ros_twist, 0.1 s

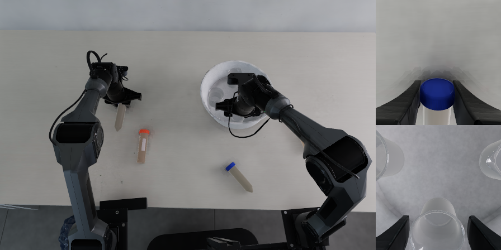R 357 -138 112, 16 1 -99, -7 -100 -2, 61. L 461 259 22, 1 -1 -100, -17 -99 1, 34. Camera 4 37 959, 35 -1 -94, -7 -100 -2

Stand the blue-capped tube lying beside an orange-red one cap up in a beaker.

right_twist: {linear: {x: 0.001, y: 0.004, z: 0.090}, angular: {x: 0.00, y: 0.00, z: 0.00}}
right_gripper: {position: 0.060}
left_twist: {linear: {x: 0.002, y: -0.023, z: 0.166}, angular: {x: 0.02, y: -0.20, z: -0.03}}
left_gripper: {position: 0.023}
